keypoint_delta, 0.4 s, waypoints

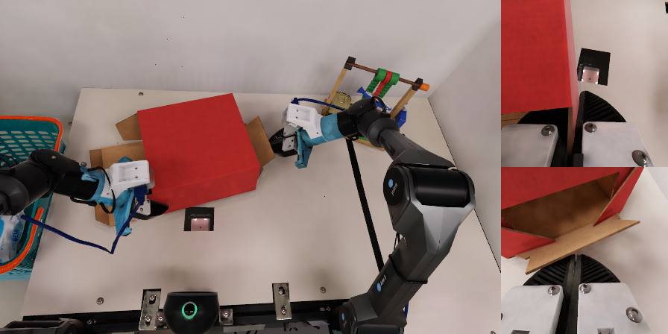R 126 653 420, -69 71 11, 14 -2 99, 0. L -133 649 246, 66 75 8, 18 -4 -98, 4. Camera 711, 9 88 47, 99 -10 0

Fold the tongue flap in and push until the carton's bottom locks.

R476481488496496489494496490 L500500500499500505501500496
